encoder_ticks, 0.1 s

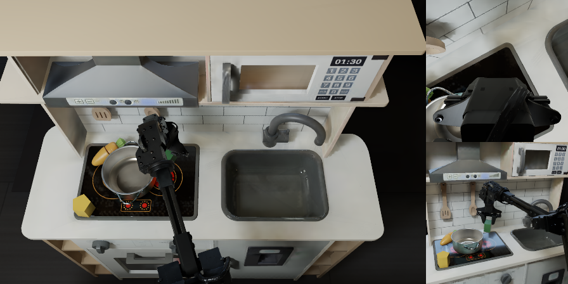R joints 15 22 -29 -13 84 47, 415 76 91, 28 -14 -95, -53 -85 -3, 25. Camera 0 1 842, 49 -2 -87, -6 -100 -1
2220,2296,1719,1904,3000,2582,25

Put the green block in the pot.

2221,2290,1718,1899,3002,2581,15
